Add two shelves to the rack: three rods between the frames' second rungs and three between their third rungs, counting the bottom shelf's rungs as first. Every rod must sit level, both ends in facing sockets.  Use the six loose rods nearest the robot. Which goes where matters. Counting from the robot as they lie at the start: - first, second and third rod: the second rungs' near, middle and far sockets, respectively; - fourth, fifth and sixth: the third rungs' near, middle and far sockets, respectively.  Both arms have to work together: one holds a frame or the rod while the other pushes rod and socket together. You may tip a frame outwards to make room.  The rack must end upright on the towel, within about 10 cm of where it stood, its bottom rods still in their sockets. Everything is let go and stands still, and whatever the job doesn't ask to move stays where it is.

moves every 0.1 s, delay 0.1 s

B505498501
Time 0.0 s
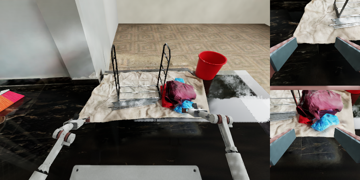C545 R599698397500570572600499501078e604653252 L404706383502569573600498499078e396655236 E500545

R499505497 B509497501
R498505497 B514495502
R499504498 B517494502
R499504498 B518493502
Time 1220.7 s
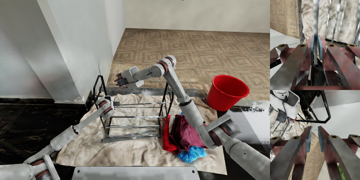C545 R470622385446565554456424548015e570628308 L457687397504582557505557418008e396645289 E500545

R512503499499503499516
R513504499499503499516
R514504499499504499510
R514504499499504499500
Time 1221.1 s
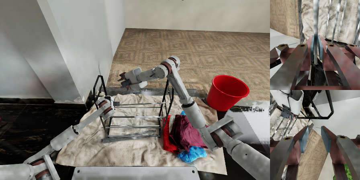C545 R475623385450566556458425551030e572629307 L457687397504582557505557418008e396645289 E500545

R514504499499504500500
R514505499499504500500
R514505499499504499500
R509503499499503499500
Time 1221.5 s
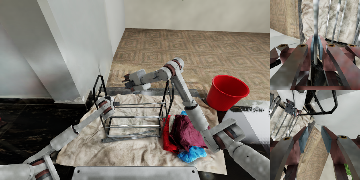C545 R481625384454567558460426555030e574630306 L457687397504582557505557418008e396645289 E500545

R508504500499503499500
R511507501499504499500
R512508500499504499500
R512508500498504499500
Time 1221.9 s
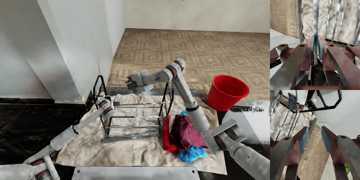C545 R486627385458569559463427558030e575631305 L457687397504582557505557418008e396645289 E500545

R512508500498504499500
R512508500499504499500
R512508500499504499500
R510507500499503499500
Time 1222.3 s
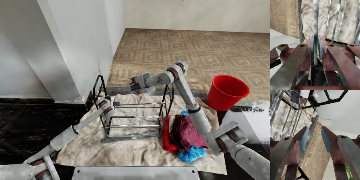C545 R491631385463571560465429562030e576633304 L457687397504582557505557418008e396645289 E500545

R510507500499503499500
R511508501499504499500
R512508501499504499500
R512508500499504499500
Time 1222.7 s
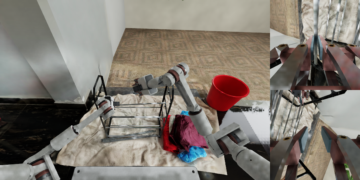C545 R495633385467572561468431564030e578634303 L457687397504582557505557418008e396645289 E500545

R512508500499504500500
R512509500498504500500
R512509501498504499500
R509507501499504499500
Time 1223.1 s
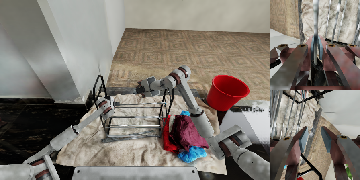C545 R500637385471574561471432568030e579636301 L457687397504582557505557418008e396645289 E500545

R510507500499504499500
R512508500499504499500
R512508500499504499500
R511508500499504499500
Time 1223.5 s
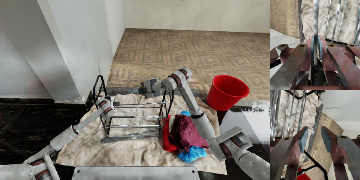C545 R505640385476575562474434570030e580637300 L457687397504582557505557418008e396645289 E500545

R511509500499504499500
R512509500499504499500
R512508500498504499500
R510507501499503499500
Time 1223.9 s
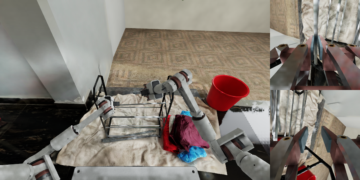C545 R510644385481576561478436573030e582638299 L457687397504582557505557418008e396645289 E500545

R509507501499503499500
R511509500499504499500
R511508500499504499500
R512509500498504499500
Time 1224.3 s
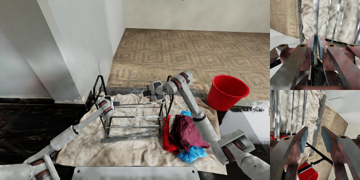C545 R514647386485577561481437575030e583639298 L457687397504582557505557418008e396645289 E500545

R512509501499504499500
R512509501499504499500
R511509500499504499500
R508506500499503499500
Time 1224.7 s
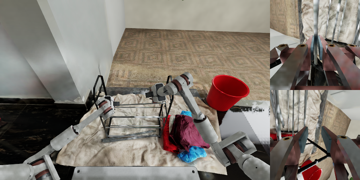C545 R519650386490578561485438577030e584640297 L457687397504582557505557418008e396645289 E500545

R506508501499502500500
R507511503499503500500
R508513502499504499500
R507512502499503499500
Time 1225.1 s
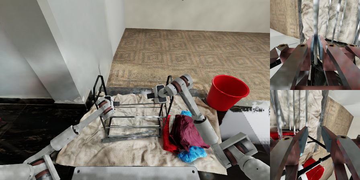C545 R522654387493580560488439579030e585641296 L457687397504582557505557418008e396645289 E500545

R507512502499503499500
R507511502499503499500
R505512503
R504513504499502499500
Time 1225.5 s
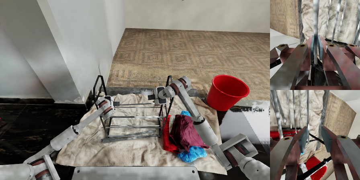C545 R524659388496580560490440580030e585641294 L457687397504582557505557418008e396645289 E500545

R504513503
R503511503500502499500
R503511503
R502510502499501499500
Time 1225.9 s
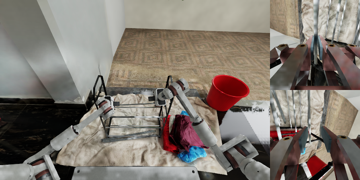C545 R526664390499581559491441580030e585642294 L457687397504582557505557418008e396645289 E500545

R502508501
R502506502500501500500
R502507502
R502507502500502500500
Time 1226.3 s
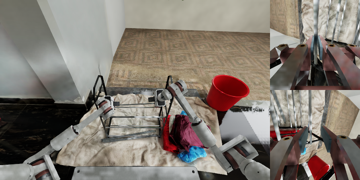C545 R526667390500581559492441581030e585642293 L457687397504582557505557418008e396645289 E500545

R501506501
R500505501
R501505501499501499500
R501505501
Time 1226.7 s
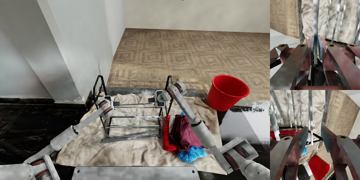C545 R527670391502581558493442581030e585643292 L457687397504582557505557418008e396645289 E500545

R501504501
R501504501
R501504501
R501504501
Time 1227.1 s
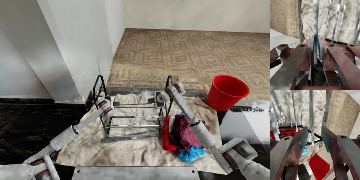C545 R527671392502581558493442581030e585643292 L457687397504582557505557418008e396645289 E500545

R501504501500501500500
R501504501
R501504501
R501504501500501499500
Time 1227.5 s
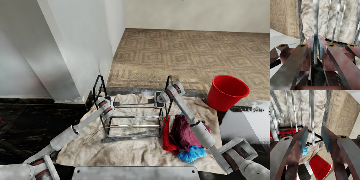C545 R528672392502581558494442581030e585643292 L457687397504582557505557418008e396645289 E500545

R502504501
R501503500
hold
hold
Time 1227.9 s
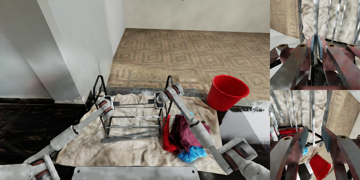C545 R528674392504581558494442581030e585643292 L457687397504582557505557418008e396645289 E500545

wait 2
R498503502500500500491
R498506503500500500491
R498507503500500500493
R498506502
R498505502
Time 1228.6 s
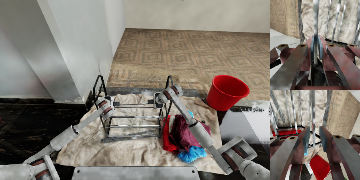C545 R528676394504581558494442581021e584643292 L457687397504582557505557418008e396645289 E500545

R499505502
R500504502
R500504502
R500504502
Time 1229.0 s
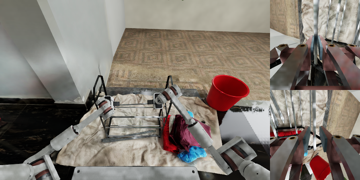C545 R527678395504581558494442581021e584643292 L457687397504582557505557418008e396645289 E500545

R500503502
R500503502
R500504502
R500502501
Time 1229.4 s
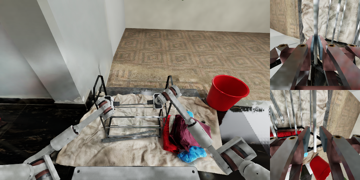C545 R527679395504581558494442581021e584643292 L457687397504582557505557418008e396645289 E500545

R500502501
R500503502
R500503503
R500503502
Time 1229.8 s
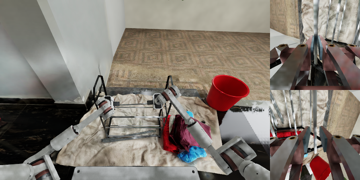C545 R527681396504581558494442581021e584643292 L457687397504582557505557418008e396645289 E500545

R500503502
R500503502
R501502501
hold
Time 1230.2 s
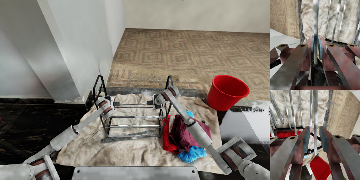C545 R527682396504581558494442582021e584643292 L457687397504582557505557418008e396645289 E500545

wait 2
R500501501
R500501502
R500501503
R500502503
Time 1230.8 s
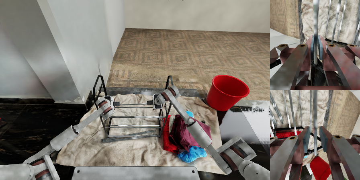C545 R528682397504581558494442581021e584643292 L457687397504582557505557418008e396645289 E500545

R500501502
hold
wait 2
R500500500500501501495
R500500500500501500495
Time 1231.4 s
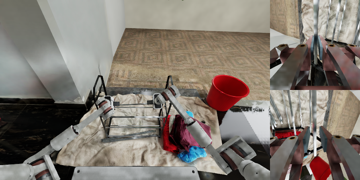C545 R528682398504581558495442581019e584643292 L457687397504582557505557418008e396645289 E500545

R500500500500500500495
R499500500500500500495
R500500500499500500495
R499500500500500500495
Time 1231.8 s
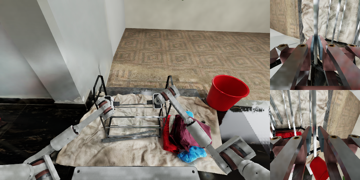C545 R527682398504582558495443582012e583643292 L457687397504582557505557418008e396645289 E500545

R500500500500500500495
R500500499500500500495
R500500500500500500495
hold
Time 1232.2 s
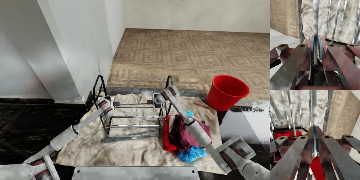C545 R527682398504581558495442582000e583643292 L457687397504582557505557418008e396645289 E500545

hold
hold
hold
R500500500500500500508
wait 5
R500500500500500500518
R500500500500500500518
R500500500500500500513
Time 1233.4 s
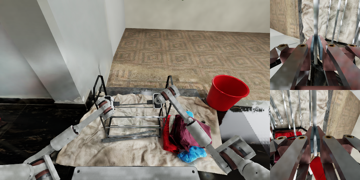C545 R527682398504581558495442582016e583643292 L457687397504582557505557418008e396645289 E500545

hold
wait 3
R501501501
R501503502
R501503502
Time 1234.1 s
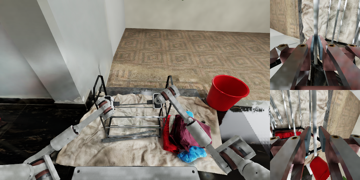C545 R527683398504581558495442582017e583643292 L457687397504582557505557418008e396645289 E500545

R502503502
R502503502
R502503502
R502503502
